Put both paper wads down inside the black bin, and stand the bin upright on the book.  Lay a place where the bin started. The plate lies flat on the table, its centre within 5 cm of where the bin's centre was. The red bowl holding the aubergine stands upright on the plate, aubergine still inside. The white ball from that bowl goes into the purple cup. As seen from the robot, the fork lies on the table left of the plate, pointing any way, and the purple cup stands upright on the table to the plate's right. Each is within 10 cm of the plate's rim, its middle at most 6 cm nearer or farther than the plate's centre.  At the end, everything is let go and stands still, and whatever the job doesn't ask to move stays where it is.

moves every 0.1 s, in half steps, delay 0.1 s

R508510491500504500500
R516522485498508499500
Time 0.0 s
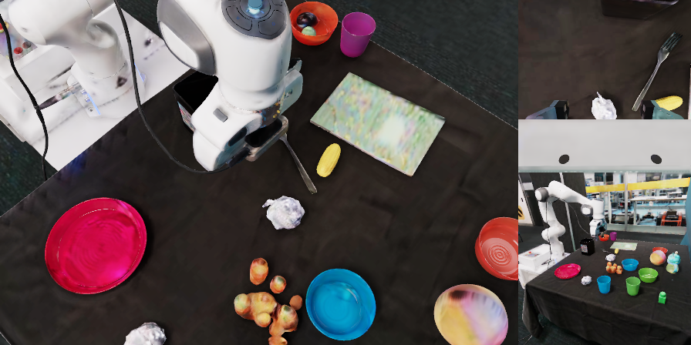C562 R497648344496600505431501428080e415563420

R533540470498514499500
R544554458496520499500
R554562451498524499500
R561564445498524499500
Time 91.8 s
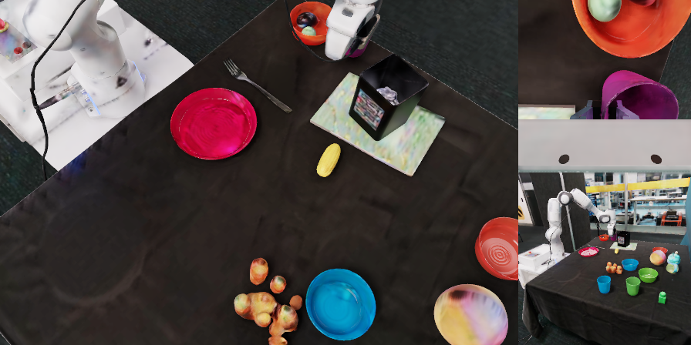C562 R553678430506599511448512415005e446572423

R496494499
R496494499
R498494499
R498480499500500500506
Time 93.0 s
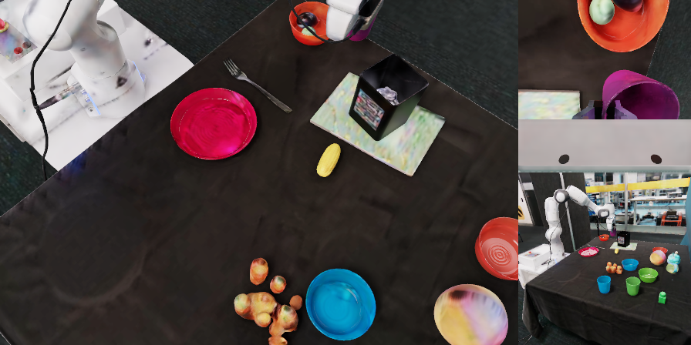C562 R552664430508599509448512416004e438568425

R505498503504500505500
R507500502506500505500
R509500502
R509500502
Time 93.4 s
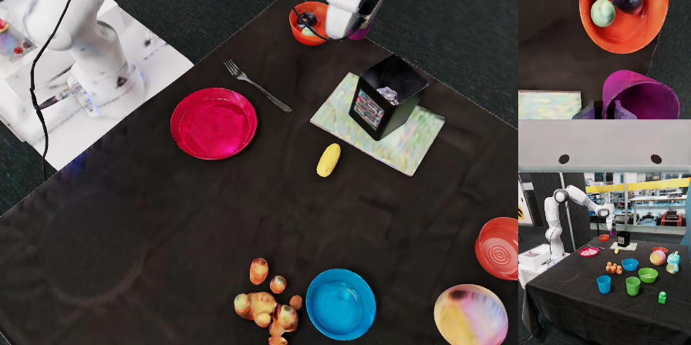C562 R552663430507599509448511416004e438568425

R509502502
R507504502
R505506503
R502504501
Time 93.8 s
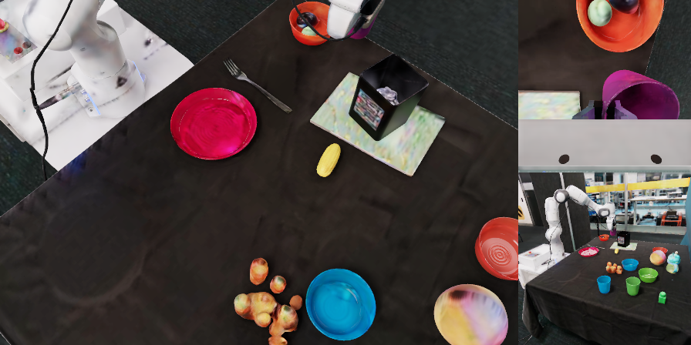C562 R553663430506599510447512416004e439568425

hold
hold
hold
hold
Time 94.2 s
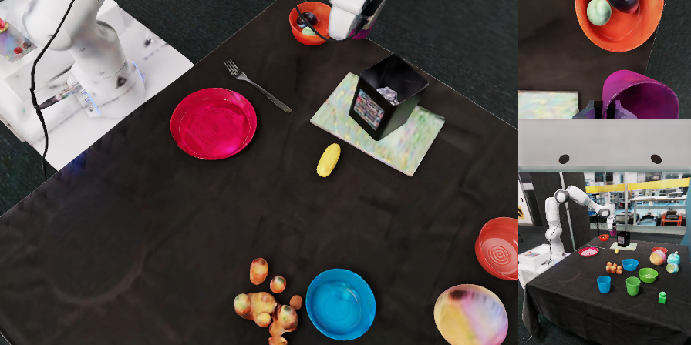C562 R553664430506599511447512416004e439569425

hold
R493486496
R490474493498498501500
R471466477496482499500
R455460465496466499500
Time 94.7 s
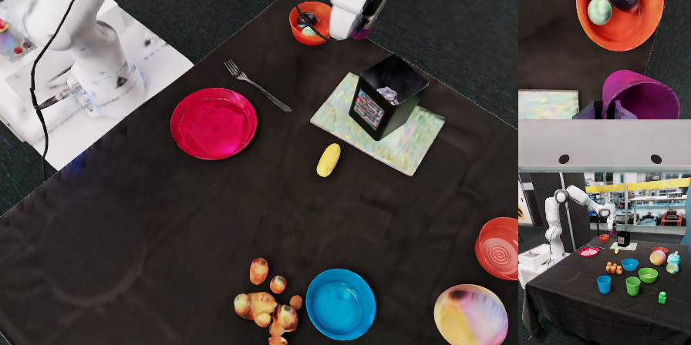C562 R553663430506599511449512415004e439568425

R434466451496460499500
R418474440496458499500
R407488437494458500500
R400494435493460498500
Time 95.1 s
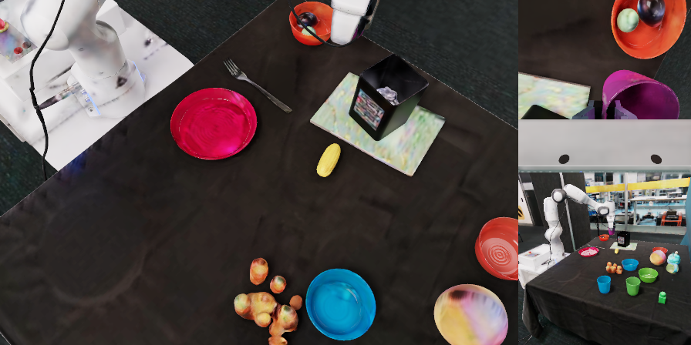C562 R548659423504599511467511406004e434567425

R399498438493458498500
R399498438495456497500
R399498438495454497500
R399498438496454499500
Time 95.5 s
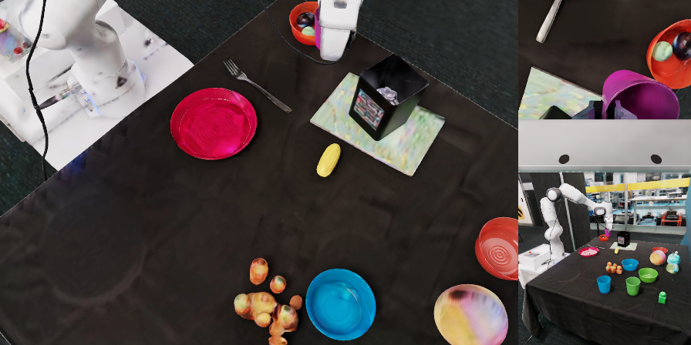C562 R537659413501600509489509401004e426564425

R399498440496454499500
R401498439496454499500
R401500439496454499500
R403500439496454499500
